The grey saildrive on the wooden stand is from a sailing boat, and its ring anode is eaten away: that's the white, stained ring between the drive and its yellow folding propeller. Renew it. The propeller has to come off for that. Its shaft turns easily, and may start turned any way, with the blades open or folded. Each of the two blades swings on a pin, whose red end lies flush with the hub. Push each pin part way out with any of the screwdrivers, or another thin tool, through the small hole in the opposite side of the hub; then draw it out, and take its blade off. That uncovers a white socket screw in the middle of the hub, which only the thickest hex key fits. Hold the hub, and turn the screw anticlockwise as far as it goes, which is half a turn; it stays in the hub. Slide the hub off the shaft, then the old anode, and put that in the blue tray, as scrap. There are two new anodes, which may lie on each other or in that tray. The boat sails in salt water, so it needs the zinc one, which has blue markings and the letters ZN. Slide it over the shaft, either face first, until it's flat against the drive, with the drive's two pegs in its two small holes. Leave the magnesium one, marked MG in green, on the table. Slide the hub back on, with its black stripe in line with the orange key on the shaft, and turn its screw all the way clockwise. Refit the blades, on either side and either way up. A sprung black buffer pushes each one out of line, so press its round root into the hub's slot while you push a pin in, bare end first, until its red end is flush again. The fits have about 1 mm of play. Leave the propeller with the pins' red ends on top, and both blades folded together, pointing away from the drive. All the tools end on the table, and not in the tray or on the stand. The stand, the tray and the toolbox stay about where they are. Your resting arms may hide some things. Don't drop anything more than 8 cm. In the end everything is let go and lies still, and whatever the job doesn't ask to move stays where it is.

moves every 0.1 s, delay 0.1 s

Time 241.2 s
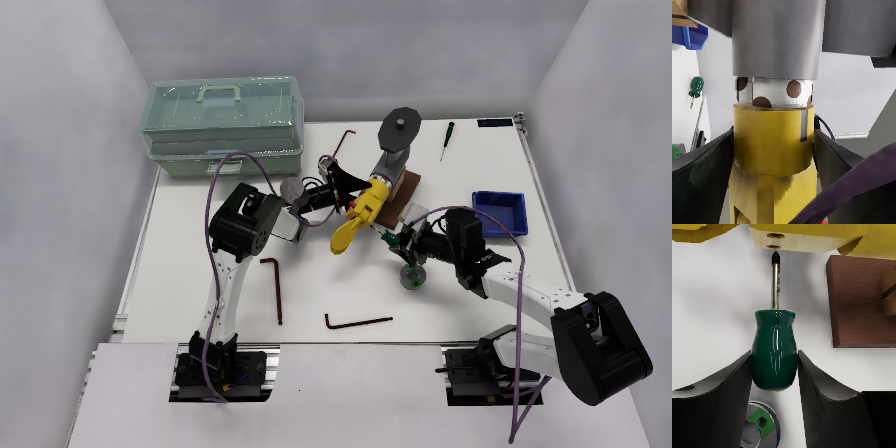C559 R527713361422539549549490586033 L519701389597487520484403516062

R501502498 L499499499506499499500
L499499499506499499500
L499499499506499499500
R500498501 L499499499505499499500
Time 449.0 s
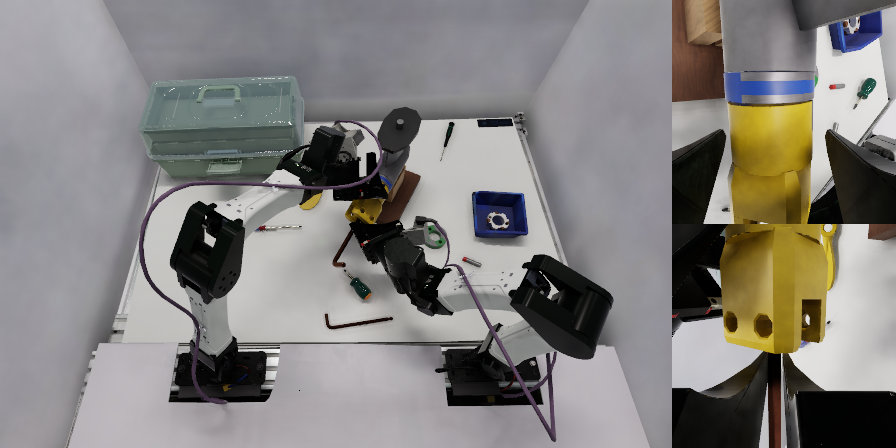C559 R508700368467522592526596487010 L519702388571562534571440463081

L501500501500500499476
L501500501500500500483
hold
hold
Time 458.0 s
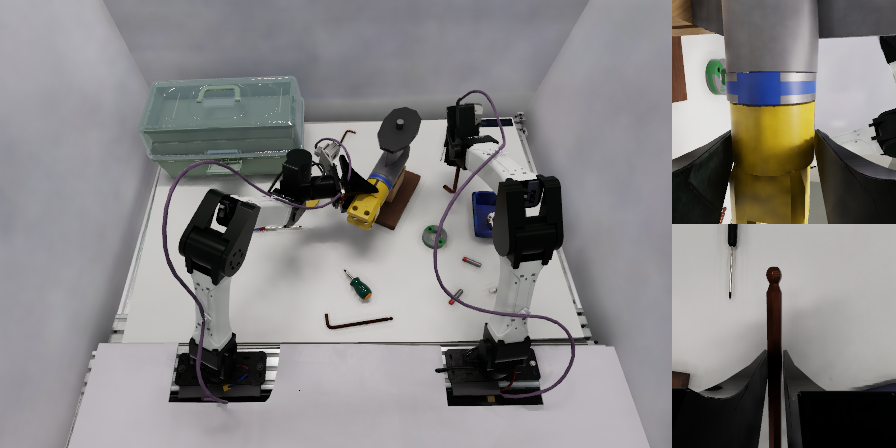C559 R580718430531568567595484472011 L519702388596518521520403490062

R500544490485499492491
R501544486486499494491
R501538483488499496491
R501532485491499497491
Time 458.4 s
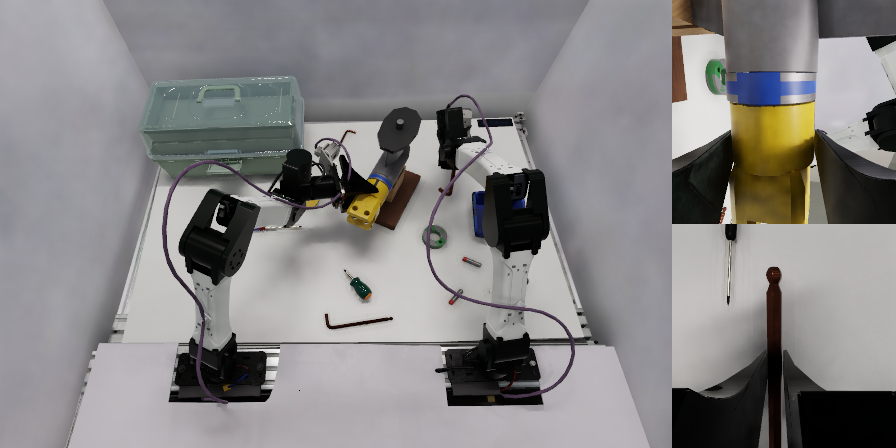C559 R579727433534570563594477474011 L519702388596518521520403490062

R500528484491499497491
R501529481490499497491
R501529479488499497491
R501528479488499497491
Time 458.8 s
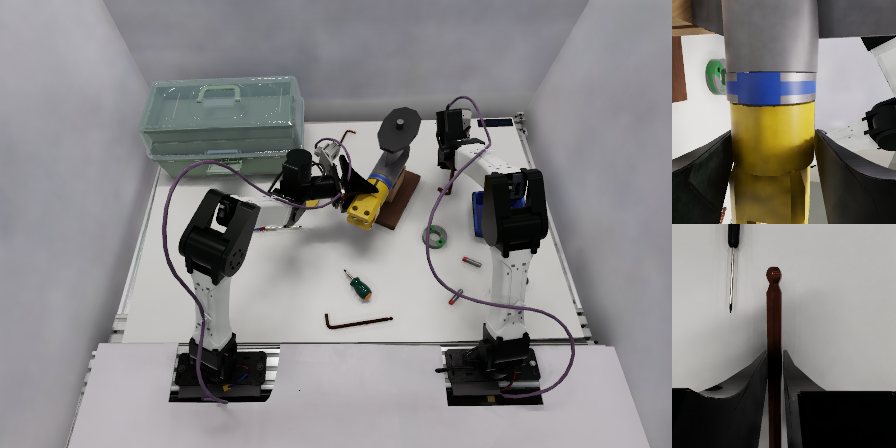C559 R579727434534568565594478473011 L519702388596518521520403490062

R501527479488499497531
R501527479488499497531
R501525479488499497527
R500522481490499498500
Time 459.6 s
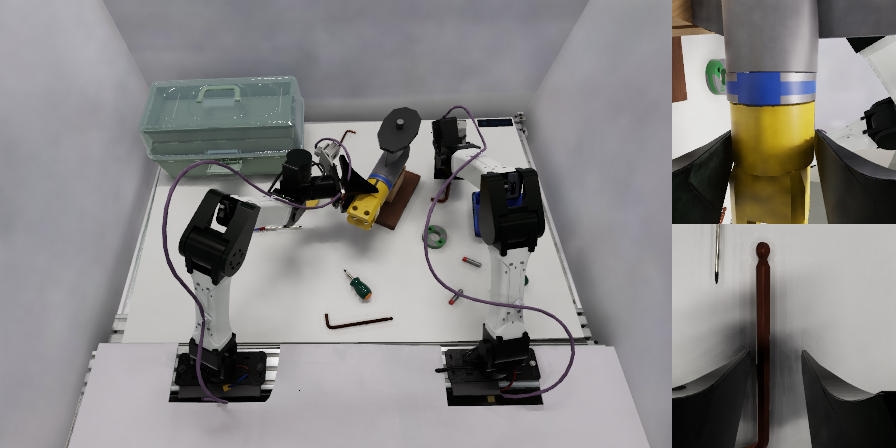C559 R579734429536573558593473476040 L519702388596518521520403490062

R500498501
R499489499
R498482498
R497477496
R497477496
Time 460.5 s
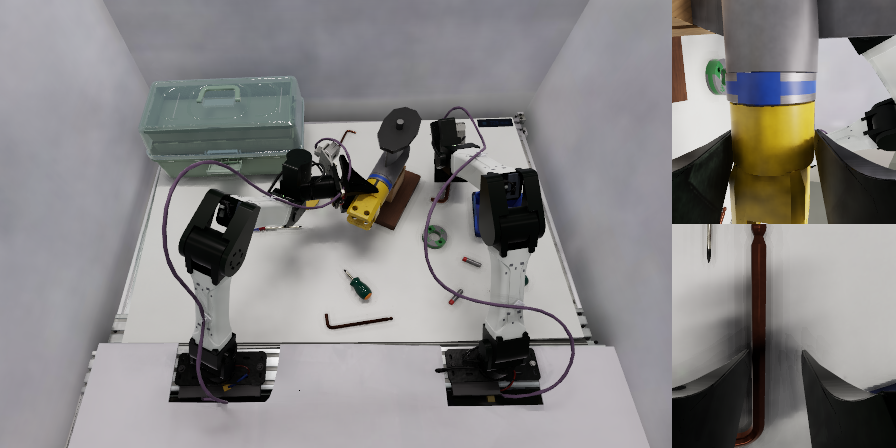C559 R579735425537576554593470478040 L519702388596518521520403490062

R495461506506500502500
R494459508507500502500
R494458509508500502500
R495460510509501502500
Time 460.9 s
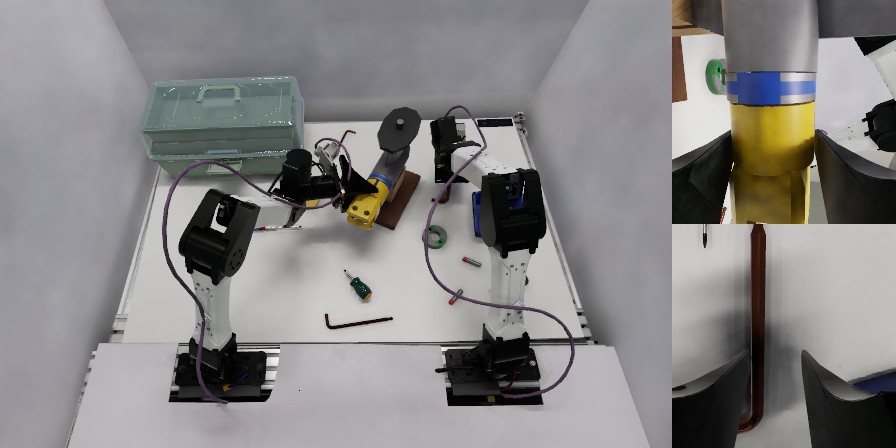C559 R579733423537577552593469479040 L519702388596518521520403490062

R496463511509501502500
R497466512509501503500
R497467512509501503500
R497467512510501503500
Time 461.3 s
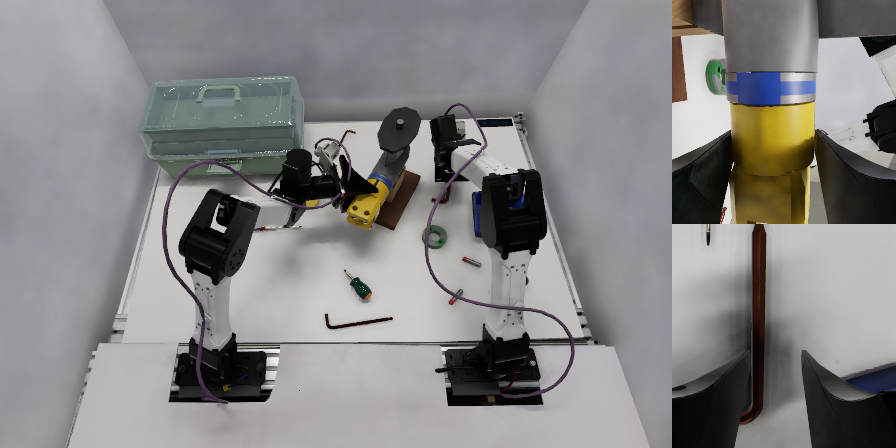C559 R578732423537577551593469480040 L519702388596518521520403490062

R497467512510501503500
R497470512509501503500
R497478510507501502500
R498491506504501501500
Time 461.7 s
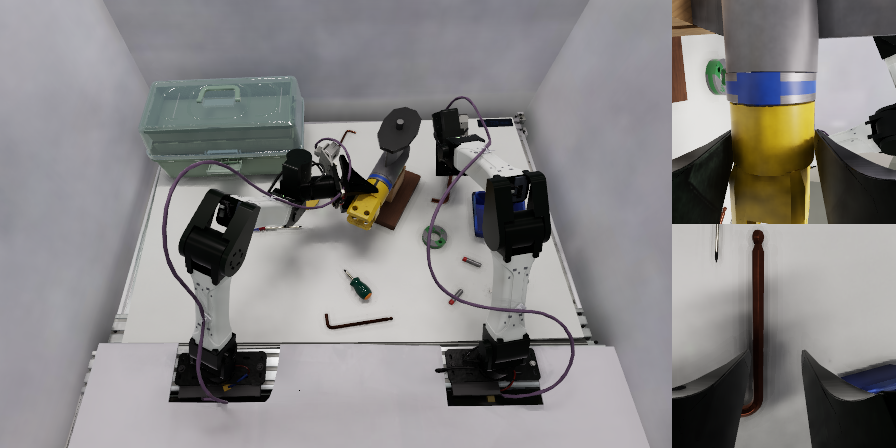C559 R578722426536573558593472477040 L519702388596518521520403490062

R499504500
R500508498
R500508498
R500508498
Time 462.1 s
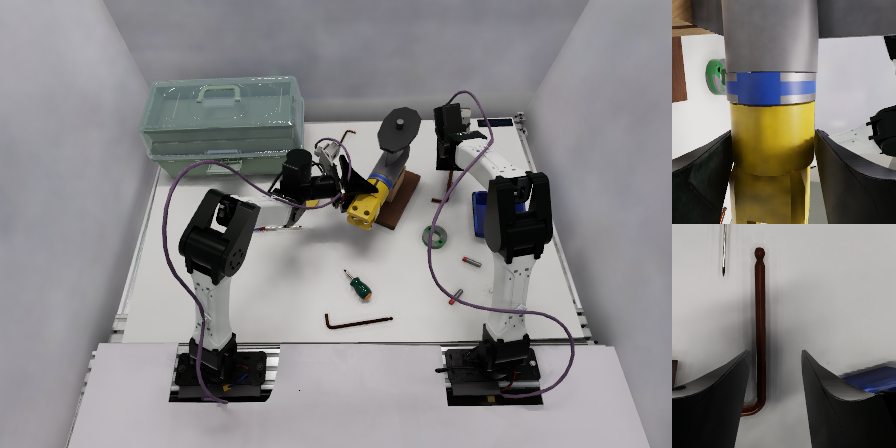C559 R578721427536573558593473476040 L519702388596518521520403490062

R500508498
R500508498
R500508497
R501507497
R501506498
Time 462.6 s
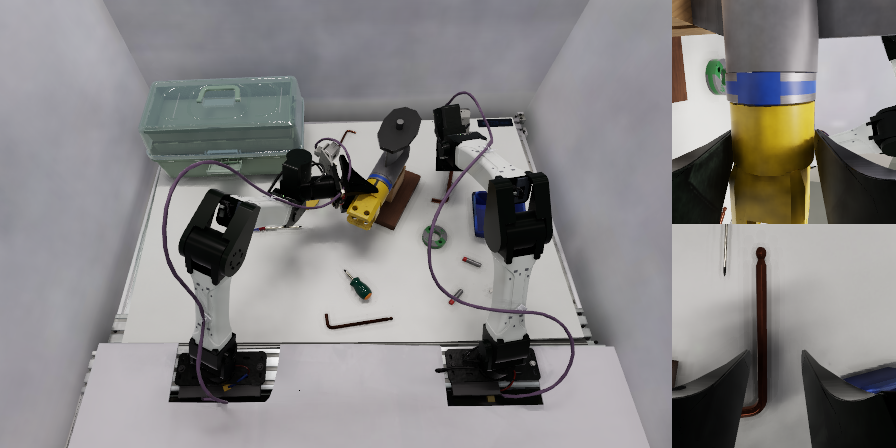C559 R577722426536573558593473476040 L519702388596518521520403490062

R501504499
R501503500
R501503500
R501503500
R500503500
R500503500
R500503500
R498502490496493497500
R497501479493485495500
R495499470491479492500 L500500500500500500520
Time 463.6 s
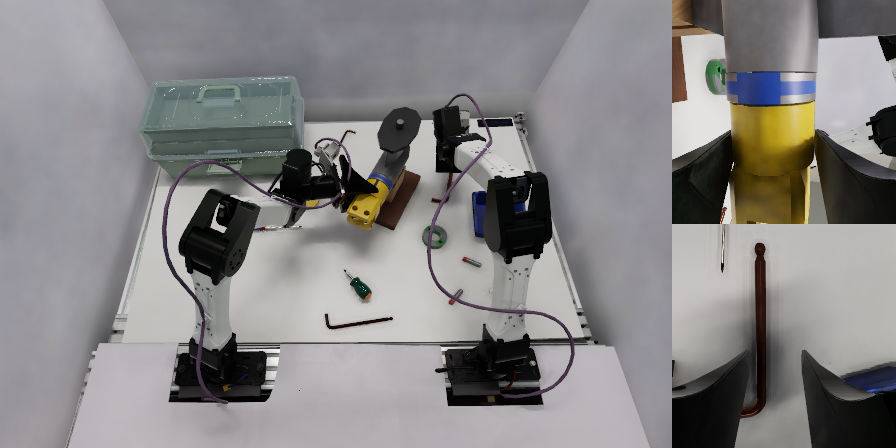C559 R578726424537574556593470479040 L519702388596518521520403490062

R492488468492474492500 L500500500500500500520
R488474475496472493500 L488498503499501501516
R487469478498471494500 L482498500497504502500
R489474487500477496500 L486500495496505502500
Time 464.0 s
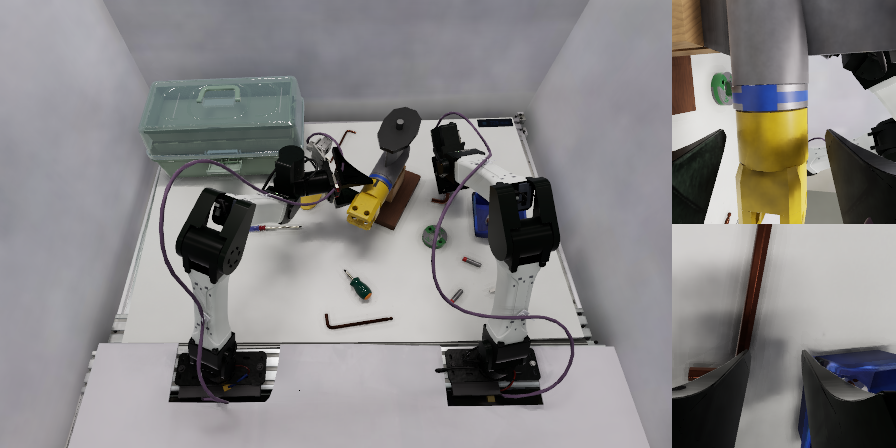C559 R577727412532578554592460503040 L514700393595516526519403487081

R489481484498477496500 L476501493497505504500
R489485481496476495500 L472504488498507506500
R490487484497480496500 L481506483497508506500
R490484484497480497500 L477511477499508509500
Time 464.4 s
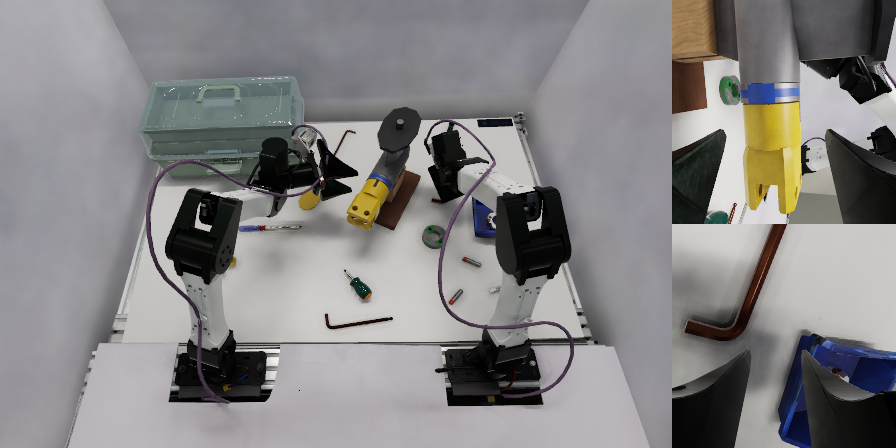C559 R575727404527580554587455523040 L503696397594516528521404485081

R490482484497479497500 L476517470500509512500
R491485482496480497500 L477520466500510513500
R490485480496479496500 L471524462500510515500
R490487479495479496500 L469531457499510516500
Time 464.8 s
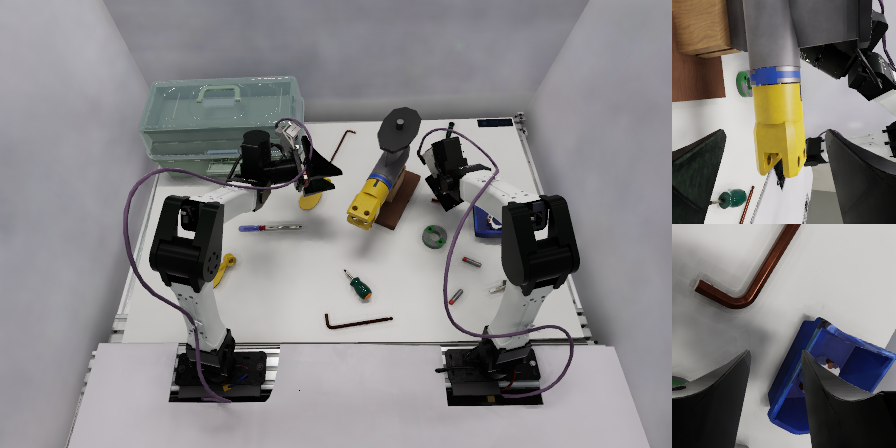C559 R574725400522580555580453537040 L494694396593522530530408475081

R491489476494479496500 L469536453498510517500
R491489475494479496500 L468537450497511517500
R491490474493479496500 L467536448497511517500
R491491474493479496500 L469535448497511517500
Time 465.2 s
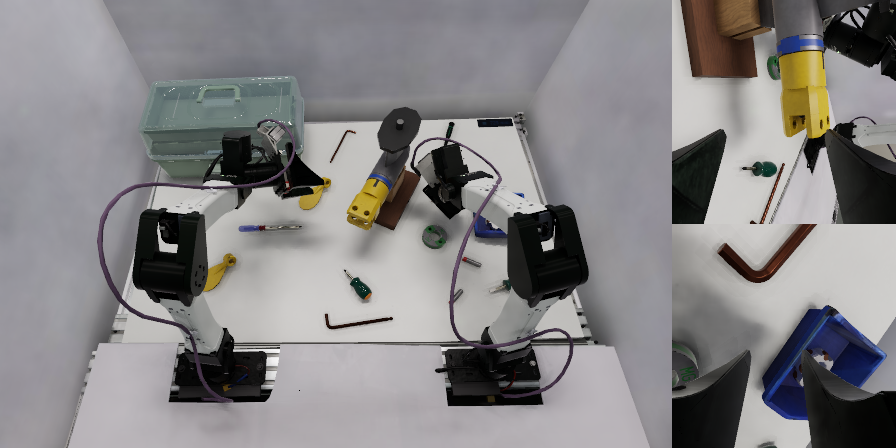C559 R573724393518582554570450551040 L482697390589534531544417466081

R491492473492479495500 L468534448497511517500
R492493472492479495500 L468534447498511517500
R492493472492479495500 L469534448497510516500
R492493471492479495500 L467533448497509516500
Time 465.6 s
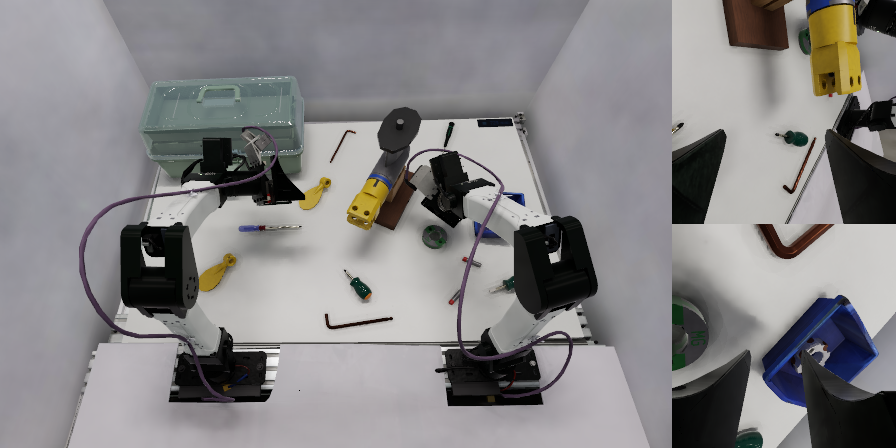C559 R572723387515584552557450565040 L469699384583545532555428457081

R492493470491479495500 L467532447497509516500
R492494471491479496500 L469531448497509516500
R493495470491479496500 L470530448497509516500
R493496469490479495500 L470530447497510515500
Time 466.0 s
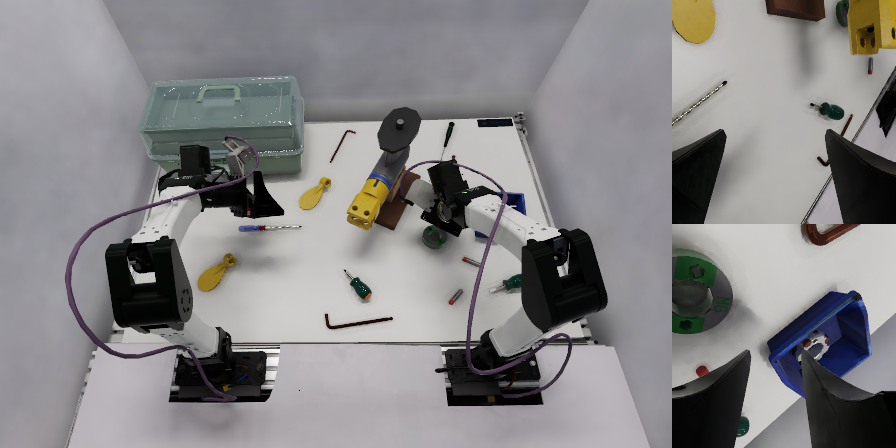C559 R570722380512586549542451576040 L456702377575555536565443450081

R493497469490479495500 L471529448496510514500
R492497469490479495500 L471528448496510514500
R494497468490479495500 L472528448496510514500
R494497468490480496500 L475527448496510513500
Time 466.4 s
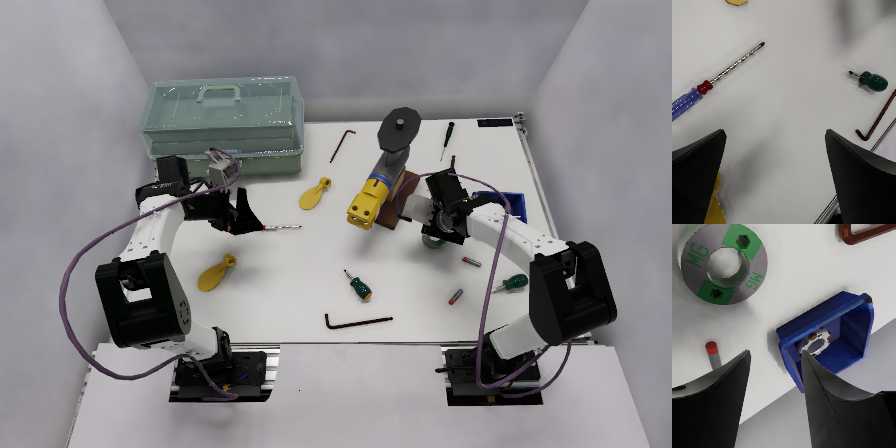C559 R569721373510588546525453585040 L443705371565564540573460444081

R494497468490479496500 L475526448496510512500
R494498467489479495500 L475526449496510512500
R495499467489480495500 L477525450495510511500
R495500466489480495500 L478525450496511510500
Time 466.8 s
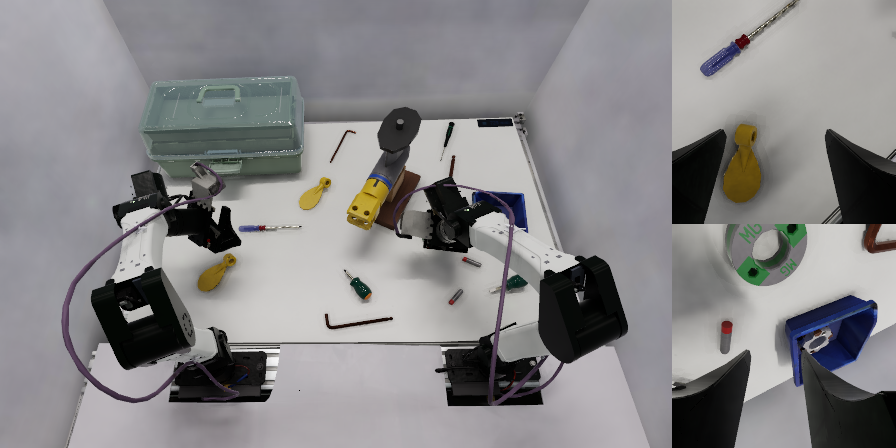C559 R568720367508590542510457590040 L430708365555571545577477441081

R496500465489480495500 L480525450496511510500
R496500465489480495500 L482525451496511508500
R495499464488479494500 L484527452496511508500
R495500462487477493500 L485529455497512508500
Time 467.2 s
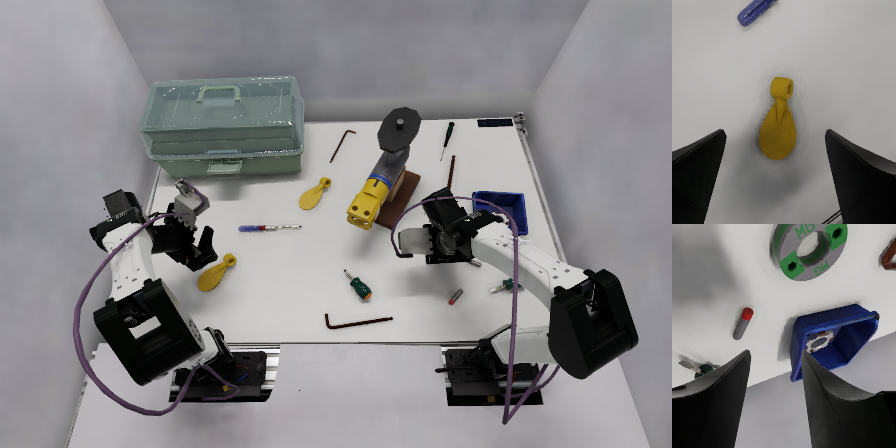C559 R567720359507592538490463592040 L414710357541576551579498439081

R497501465488481494500 L495528460495511504500
R499501462487479493500 L505535468494511501500
R499501459486478493500 L514543475494511498500
R499500455485475491500 L520539479493509495500
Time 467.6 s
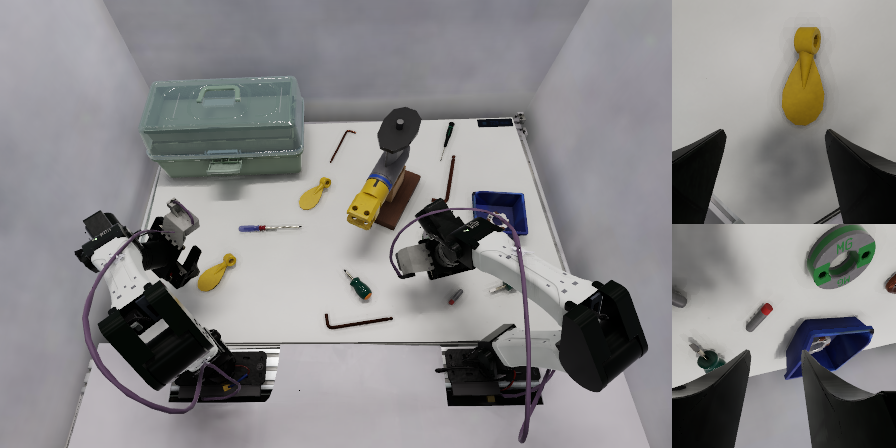C559 R565719351507594533471470591040 L407716350534579551576509435081

R499500453484474490500 L519529483493507494500
R501501452484474489500 L519518486493506493500
R502501451484474489500 L522517485492505491500
R506502461486481491500 L524517483491504490500
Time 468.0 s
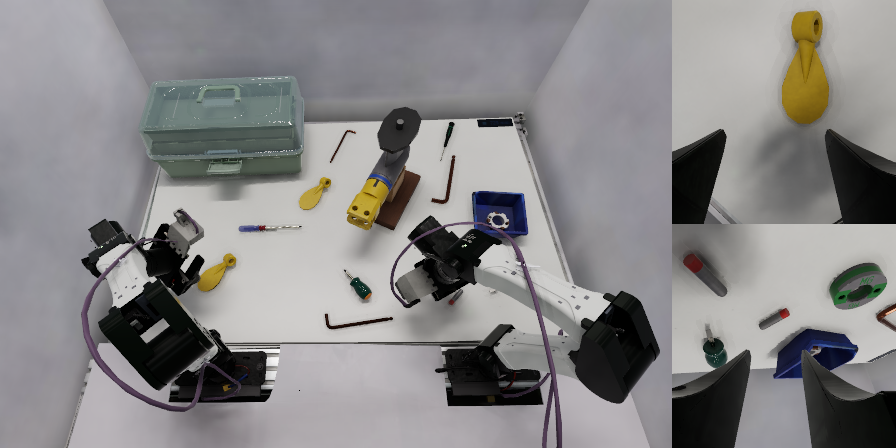C559 R563718341508596527446481582040 L406719350532579552573514433081

R507504464487483491500 L525517482490504489500
R508506467487485492500 L523515484491503490500
R507507469488487493500 L519510487493503491500
R508509474490490494500 L515505490495502493500
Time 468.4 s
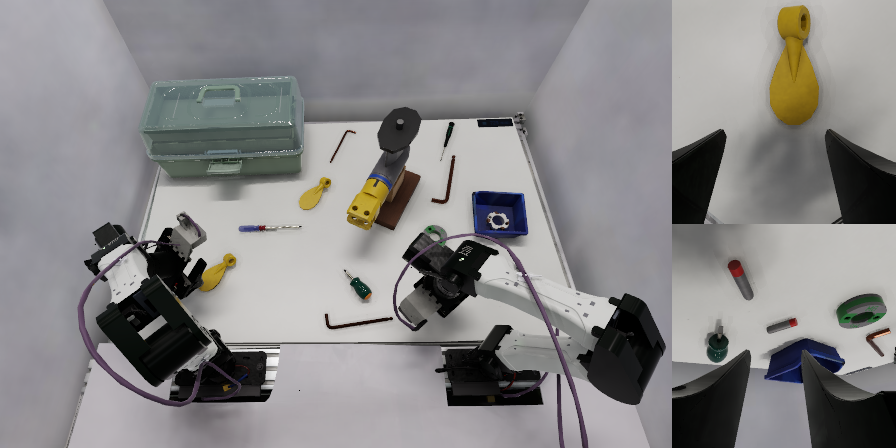C559 R562719334510597523433490574040 L409723348537580547573506432081

R509511480491494496500 L510501494498501495500
R508513483492495496500 L507499498499500497500
R506512486493496497500 L505499500
R504511487493495498500 L502498502
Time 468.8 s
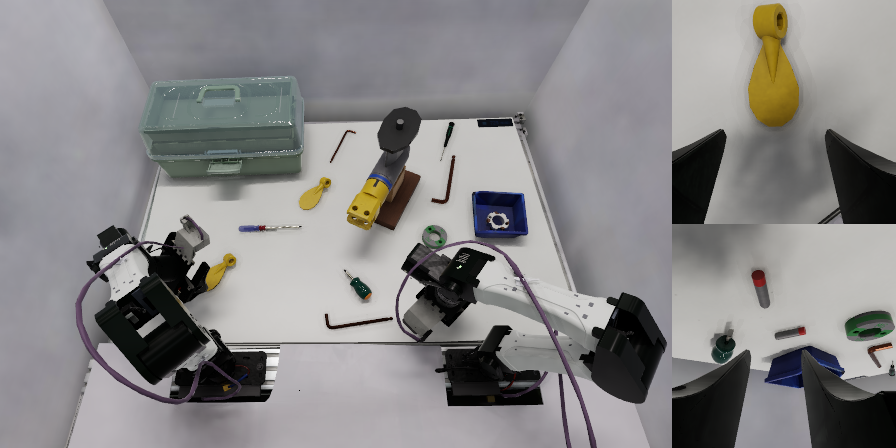C559 R564722331513597520431495572040 L411724346540580544572502430081

R504511488494496499500 L500498502
R503512489494496499500 L499498501
R502510490494496499500 L499499501
R501506491494497500500
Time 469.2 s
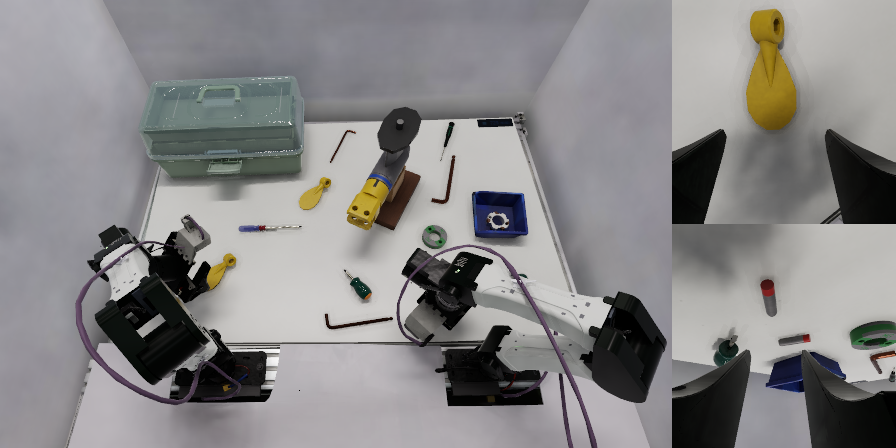C559 R565724331514597520429496571040 L412724346541580544572502430081

R501504491494497500500
R502504490494497499500
R503504490494497499500
R503504490494498499500
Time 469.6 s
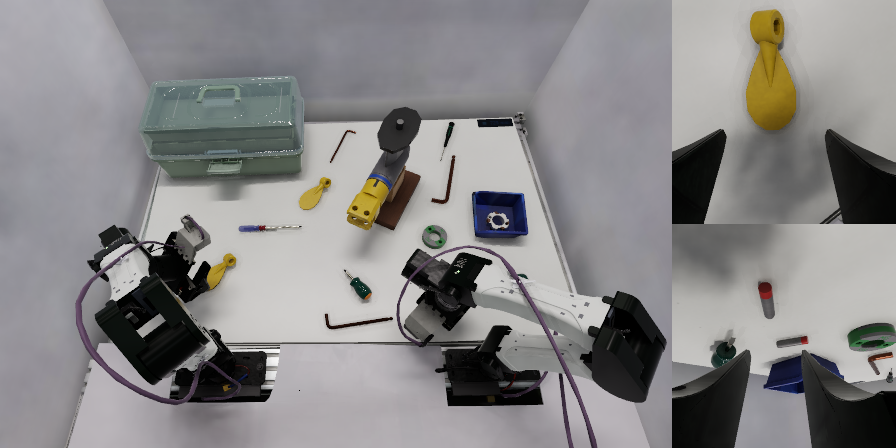C559 R564724331513597520429496570040 L412724346541580544572501431081

R503503491494498499500
R502502493496499499500
R503501494497499499500
R503500496
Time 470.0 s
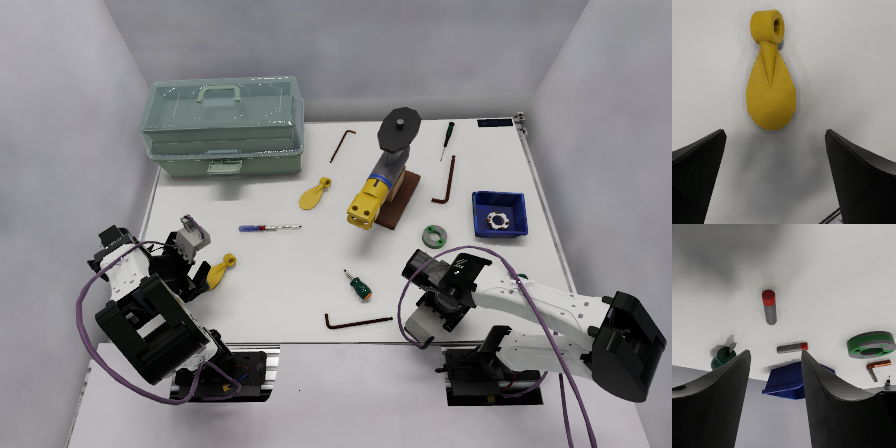C559 R564725329512598517428497569040 L412723346541580544572501431081

R503500497
R502500499
hold
hold
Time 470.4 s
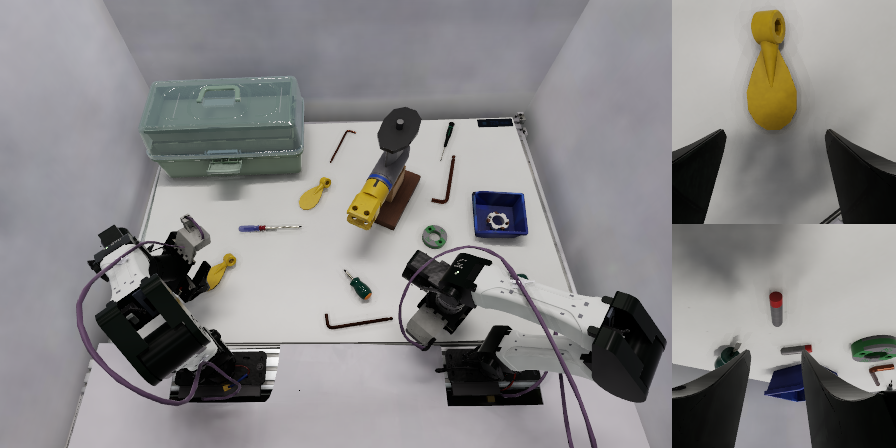C559 R565725328513598515427499569040 L412723346541580545572502431081

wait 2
R500510500 L503510504
R500519500 L505518508
R499520501 L505520509
R495519505 L503519511
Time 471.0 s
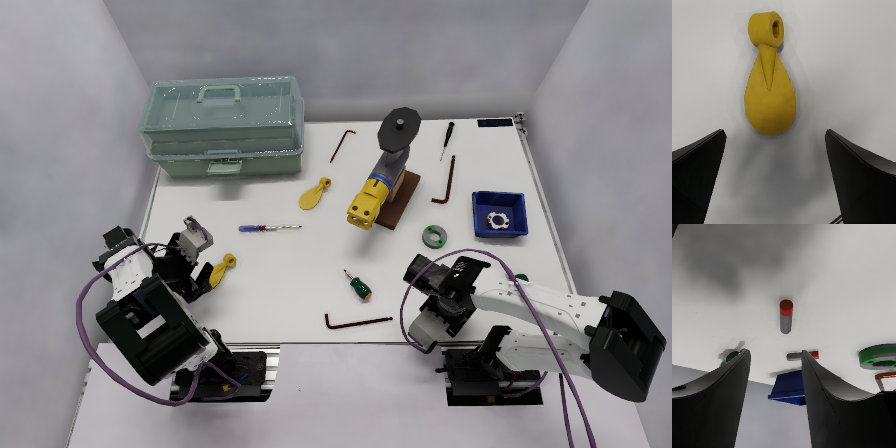C559 R567729326517598512427504569040 L414727347541580544572502430081

R491516508503501504500 L500519511501498500500
R492516507503501504500 L500518509
R492511507503501503500 L499514507
R493509507503501503500 L499511507
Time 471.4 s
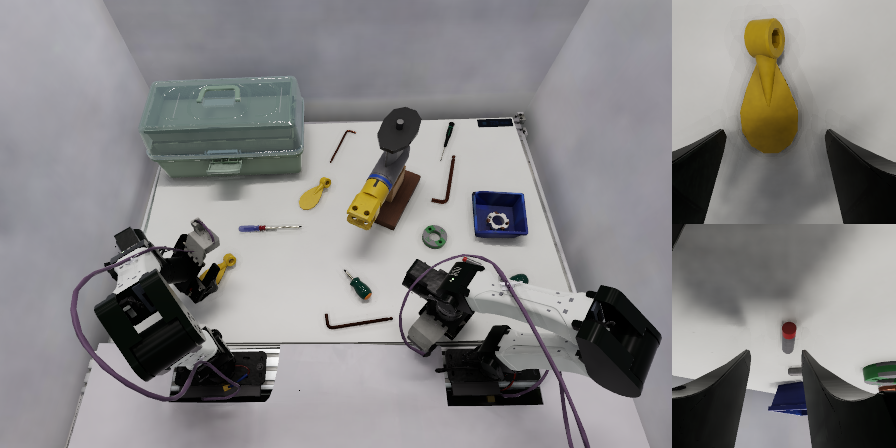C559 R567734327516598513427502569040 L415732349541579545573502431081

R493508507502501503500 L499510506
R494510506502501503500 L501512504
R495508505502501502500 L501510503
R495508505502501502500 L501511503
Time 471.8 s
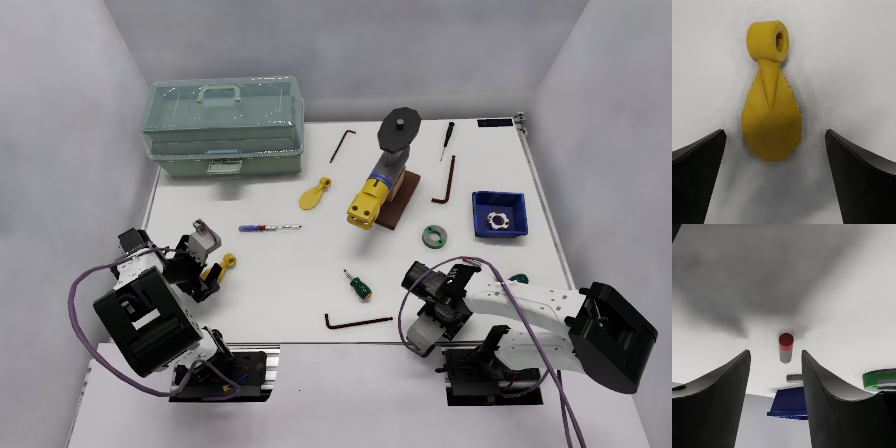C559 R566736327515598514427502569040 L415734350540579546573503432081

R494508506502501502500 L500511503
R495508506502501502500 L500511502
R495505505502501503500 L500508501
R495503505502501503500 L500505501
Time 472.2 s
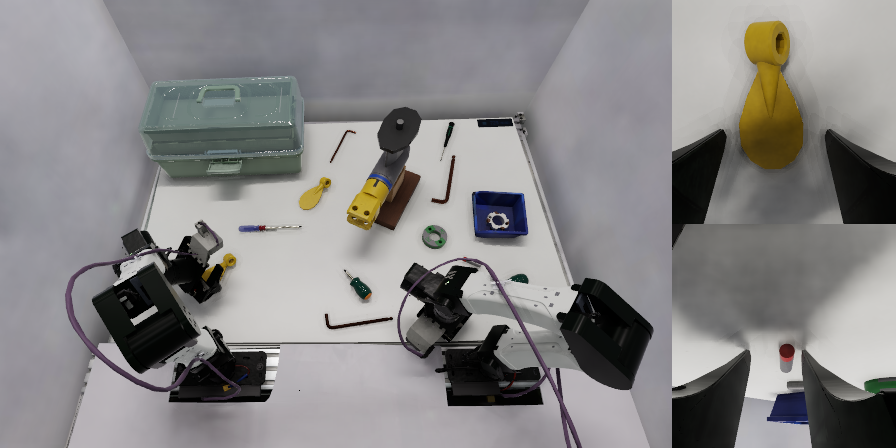C559 R566738327515598513427502569040 L415736350540579546573503432081

R495501505502501503500 L500504501
R495501505502501502500 L501504500
R496500504502501502469 L501504500498500500468
R496500504502501502469 L501504500498500500468
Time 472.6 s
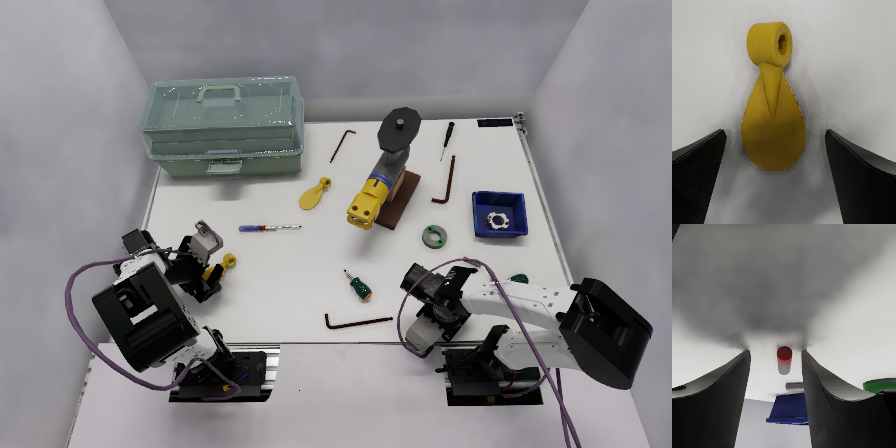C559 R566739327515598514427502569031 L415736351540579546573503432072

R497500504501501502478 L500503499499500500477
R498500503 L499502499
R498500502 L499502499
R498500502 L499502499
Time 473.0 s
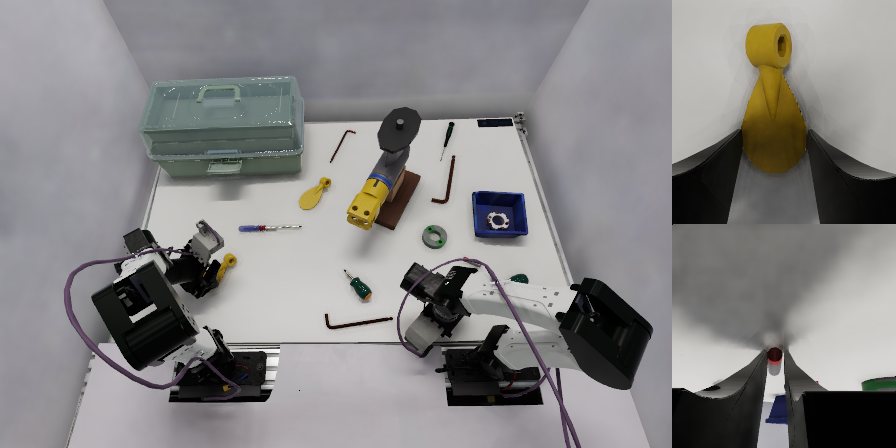C559 R566739328514598514428501569012 L415736351541579546573502432052

R498500502 L499502499
R498500502 L499502499
R498500501 L499502498
R498500501 L499502499
R498500501 L499502499
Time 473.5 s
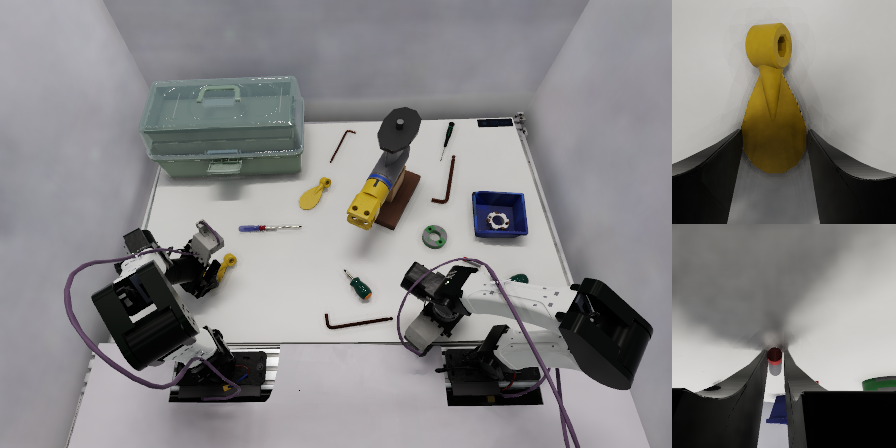C559 R566739328514598514428500569012 L415736351541579546573502432052

R498500501 L499502499
R498500501 L499502499
L499502499
R498500501 L499502499
L499502499
R497486501500500501489 L501489498498500500460
R496472502500501502489 L504477498498499499460
R491462506500504507490 L515468497495499496460
R488456509500507511490 L525460499494498494460
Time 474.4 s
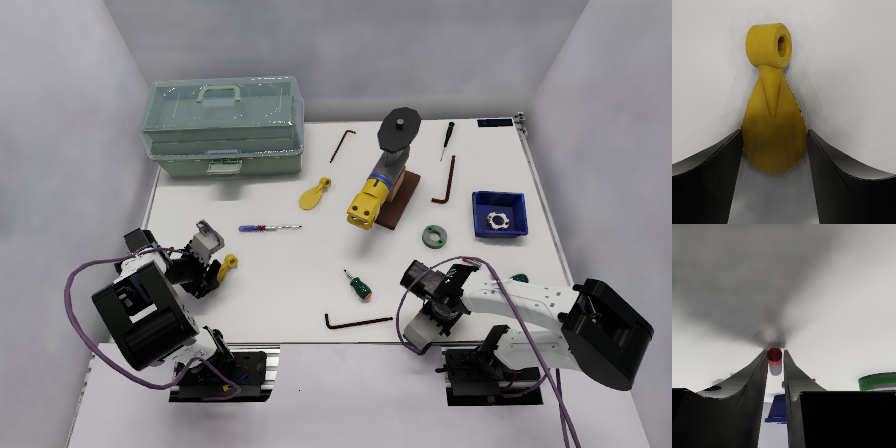C559 R563734330510598515429496570011 L417734350542579544573499432051

R490462508499509512490 L534462498492497491460
R490469505497509512490 L541468495489496488490
R491476503496508511490 L539474493488495487490
R488476504496509513490 L540475495488494486490
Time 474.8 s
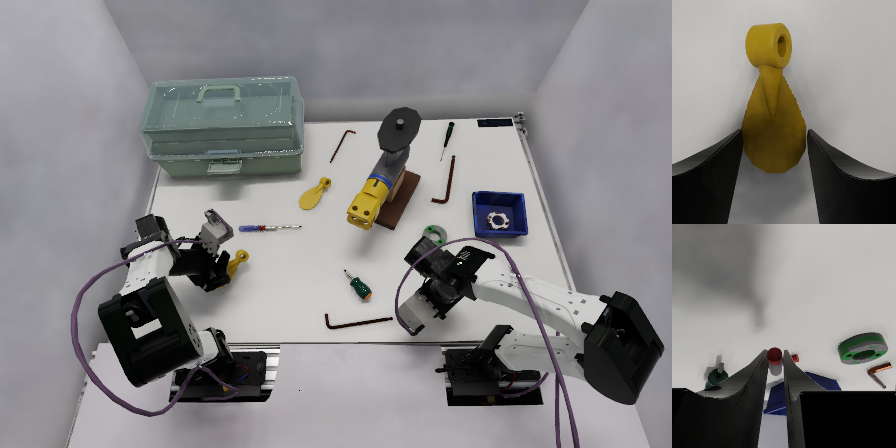C559 R558725334497599515437486577011 L429727348549580535572486432051

R486475506497509514490 L542472497490494486490
R485475506498510514490 L541471499492494486490
R484475506498510515490 L543469500492494485490
R483475506497511516490 L544469501492493485490
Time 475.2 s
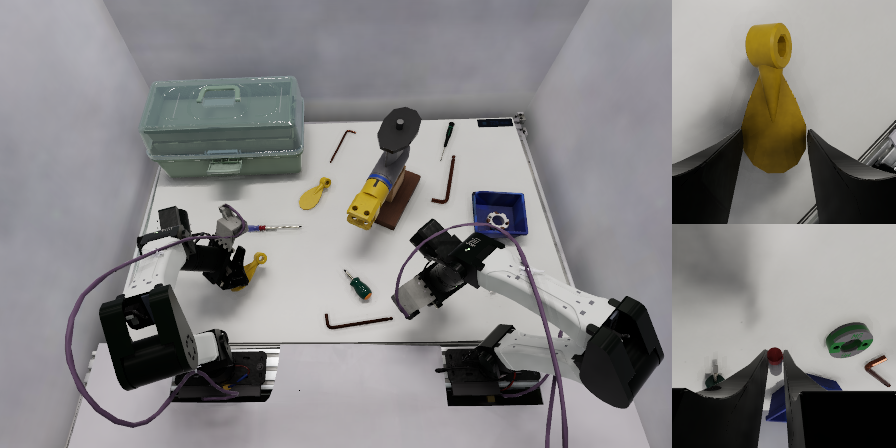C559 R554720337486598514446480582011 L441724346557578527571469437051

R484475506497511516490 L543470502492494485490
R482474507497512517490 L544469503492494485490
R481475507497512517490 L544468504492494484490
R481476507497512517490 L543468506494494484490
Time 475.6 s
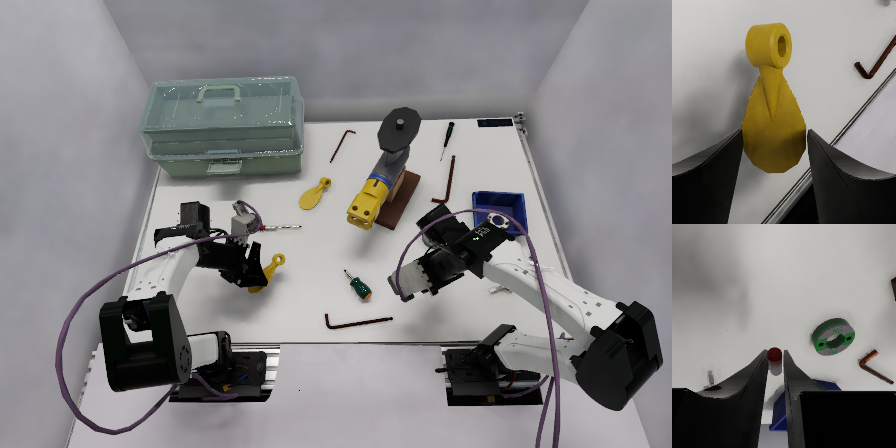C559 R550714341473595515458474587011 L454721342565574517569452446051

R480475509498512517490 L545466507495494484490
R478473511498512518490 L546465508495494483490
R478473512499512518490 L545466508495494484490
R477471513499512519490 L545467508494494483490
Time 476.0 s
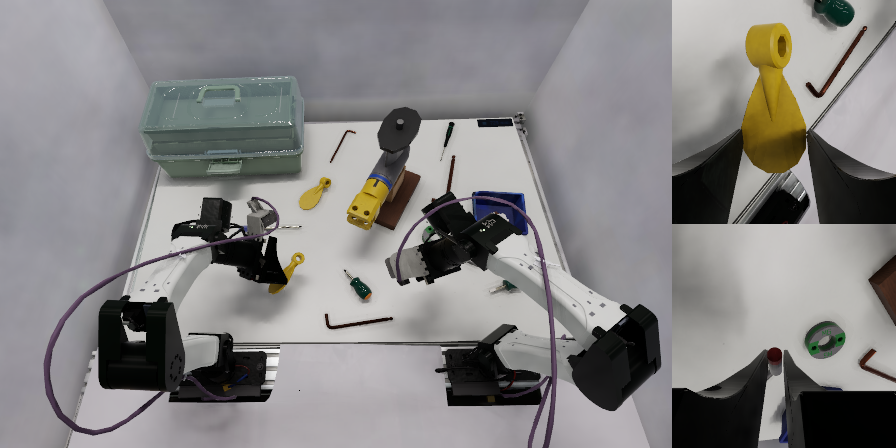C559 R545709343462591516471471591011 L467716341573568512564439454051

R476471514499512520490 L546467507494494483490
R476471514500512520490 L545468506495495483490
R475469515500512520490 L546468505494495482490
R475468515500513521490 L546469504493495482490
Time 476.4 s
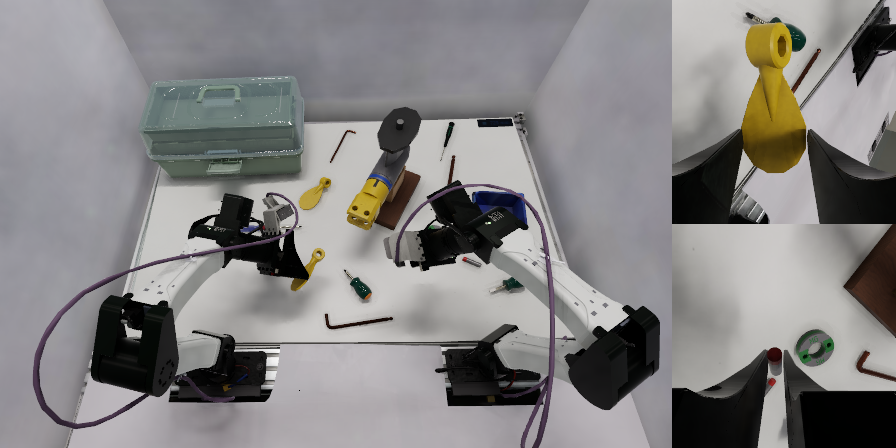C559 R540704347451585520486470594011 L479711341580560508558427464051

R476467516500512520490 L543470504494495483490
R473464518501513523490 L544471510494495483490
R471460520501514525490 L544472516495495484490
R468457522501516527490 L540477528497496487490
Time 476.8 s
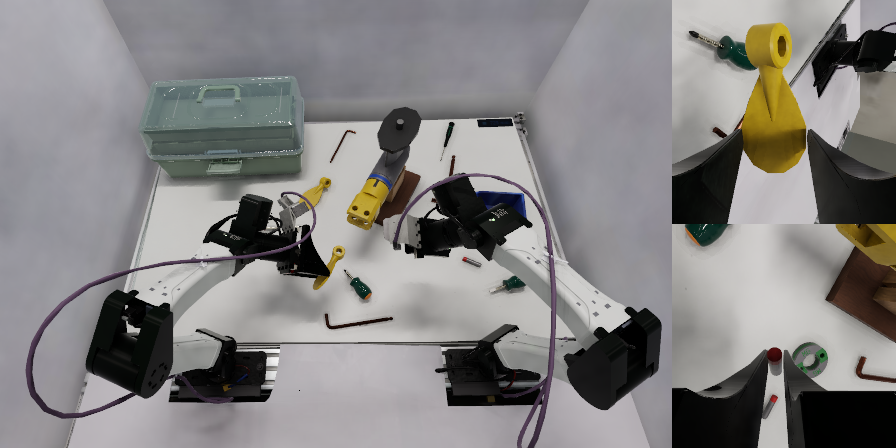C559 R536699350442578525500470595011 L490707340585552506551419473051

R467452524501517529490 L535479536500497490490
R466450524502517530490 L524478533504498492490
R465448523502516530490 L517473527508499492490
R466447523502516530490 L509473518510500493490
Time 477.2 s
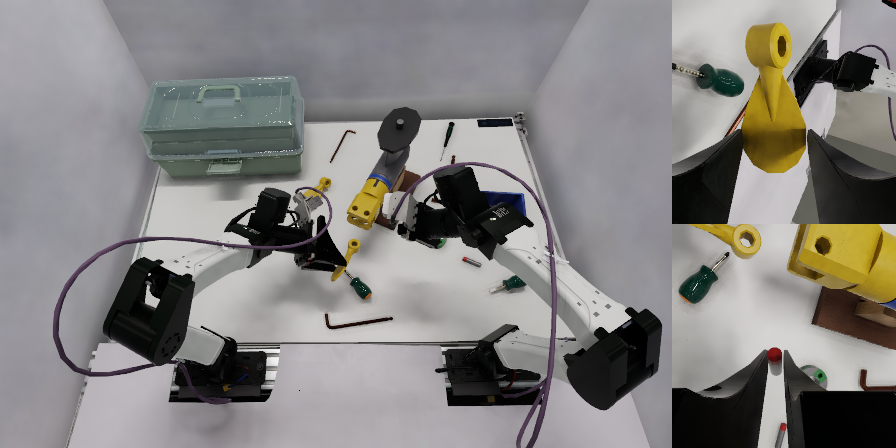C559 R529692356432565534521474594011 L499708345587548504548414483051

R466446522502516531490 L507476513509500494490
R466446523502516531490 L506477512509501495490
R466446522503516531490 L506478511509501495490
R468450522502517530490 L505480510508501495490
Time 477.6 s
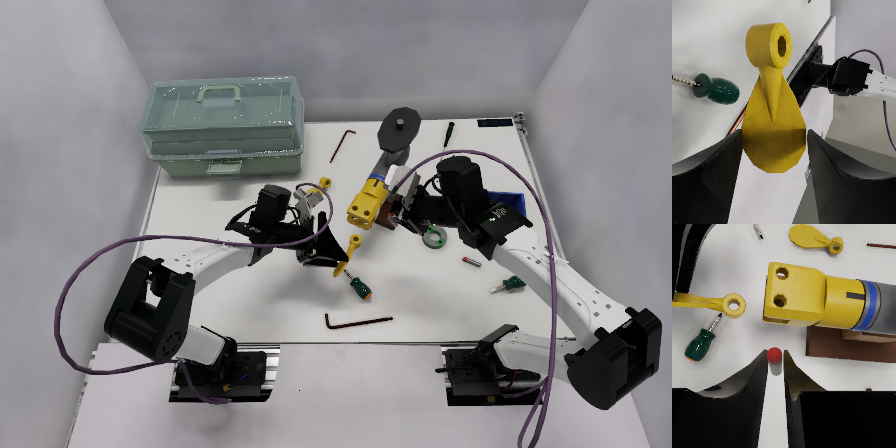C559 R520680363424546546543483589011 L500705348589546506546413481051

R472455522502517527490 L503487505506501497490
R479465518501514521490 L501493501504501498490
R484478515501512518490 L500496500
R487486513502511517490 L500496500
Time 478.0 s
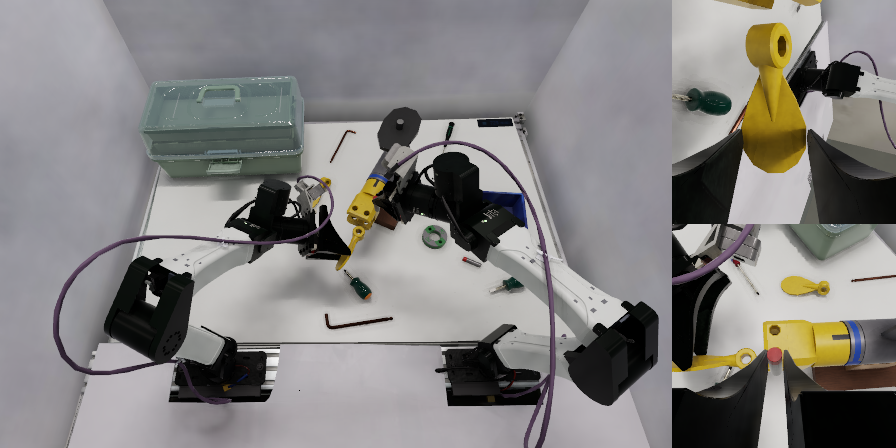C559 R514672368423531555556493583011 L501702349590543507544413477051

R490495510502509513490 L500497500
R492498507502507510490
R494495506503505508490
R496494505504504507490
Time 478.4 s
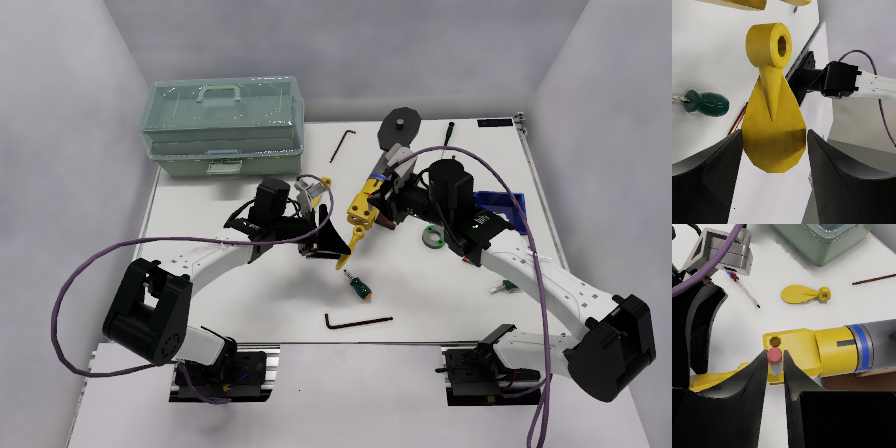C559 R512675369424528558560498580011 L501702349590543508543413476051

R496494503504503506490
R496496503504502505490
R496497502504502505490
R496495502503502505490
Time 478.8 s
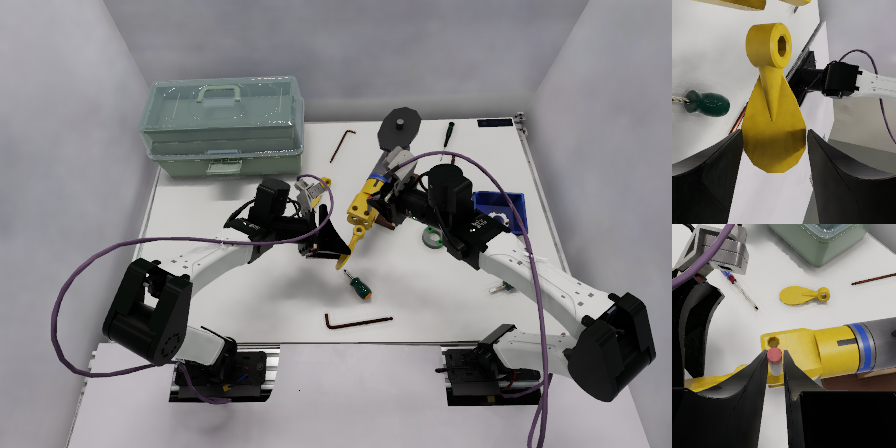C559 R512677370424526559561498579011 L501702349590543508543413475051

R496493502503502504490
R496489502503502504490
R496488502503502504490
R496488501503502504490
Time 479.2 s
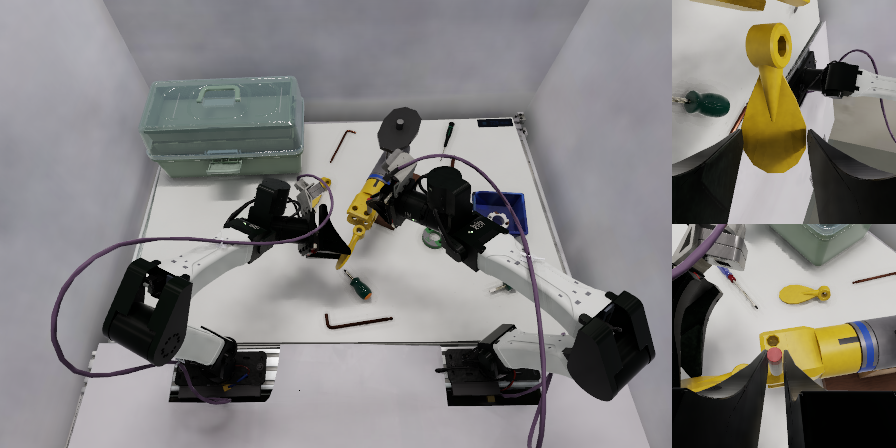C559 R512679370424526560561499579011 L501701349590543508543413475051

R496488502503502504490
R497489501503501504490
R499491501502501503490
R500494501
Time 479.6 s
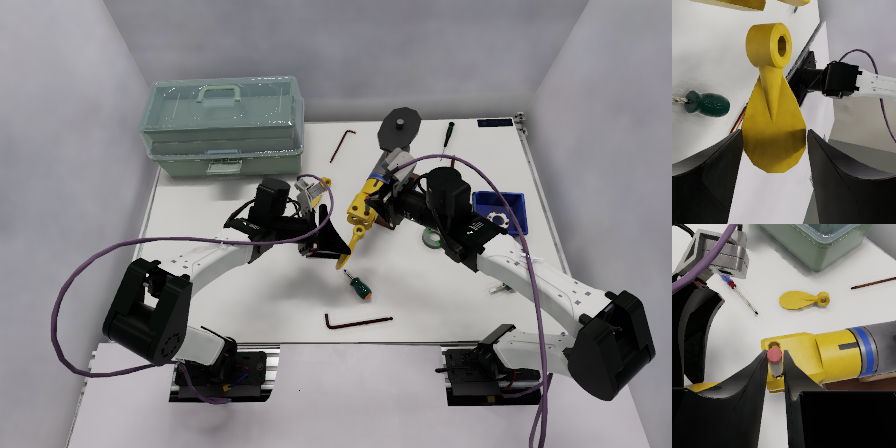C559 R511676370424523561562499578011 L501701349590543508543413475051

R500497500
R500498499
hold
hold
